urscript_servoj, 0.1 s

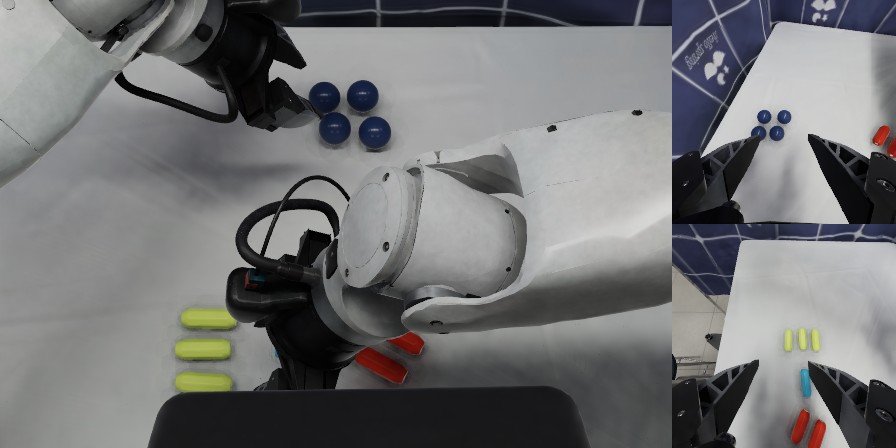R joints 2 -57 -24 -122 78 40 -2, 263 74 120, 0 50 -87, 100 -1 0, 60. L joints 33 -59 -34 -72 -11 39 -62, 528 54 127, 15 -55 -82, -97 -26 0, 59. Camera 4 3 854, 46 2 -89, 1 -100 -2
servoj([0.0267, -0.9944, -0.4146, -2.1260, 1.3670, 0.6927, -0.0416]) # right
rq_move(63) # right
servoj([0.5769, -1.0267, -0.5902, -1.2640, -0.1844, 0.6818, -1.0811]) # left
rq_move(65) # left

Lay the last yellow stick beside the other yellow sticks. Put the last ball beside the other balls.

servoj([0.0412, -0.9795, -0.4152, -2.1442, 1.3693, 0.6935, -0.0397]) # right
rq_move(61) # right
rq_move(63) # left
